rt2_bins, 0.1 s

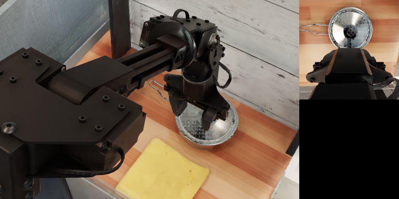R 320 19 84, 4 -4 -100, 4 -100 4, 35. Camera 2 -137 628, 45 33 -83, 59 -80 0

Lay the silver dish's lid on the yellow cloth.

0 133 128 125 129 130 128 79
